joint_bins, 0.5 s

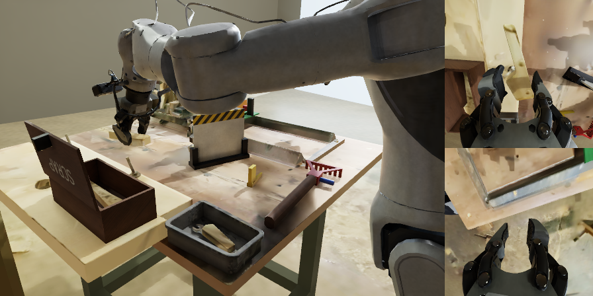R joints -115 62 73 -81 -23 -57 -31, 439 -394 199, 12 41 -91, 96 -28 0, 34. L joints 8 -40 -21 -73 12 25 -73, 574 362 139, 34 3 -94, 10 -100 0, 45. Camera -155 789 427, 64 -67 -37, -73 -69 0

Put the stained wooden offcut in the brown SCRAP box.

128 128 128 128 128 128 128 73 132 178 135 94 107 106 139 0
